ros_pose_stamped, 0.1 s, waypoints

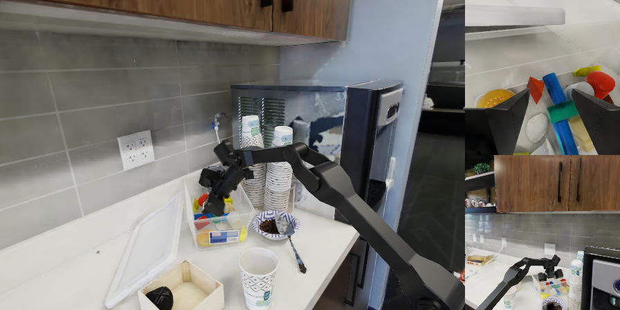R 630 -59 80, 60 25 -76, 56 -81 17, 57. Camera 43 453 513, 64 -70 -32, -75 -66 -4
pose: {position: {x: 0.6303, y: -0.0594, z: 0.0804}, orientation: {x: -0.887, y: -0.305, z: -0.347, w: 0.024}}
gripper: {position: 0.0571}

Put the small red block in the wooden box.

pose: {position: {x: 0.6305, y: -0.0566, z: 0.0764}, orientation: {x: -0.886, y: -0.308, z: -0.347, w: 0.024}}
gripper: {position: 0.0529}
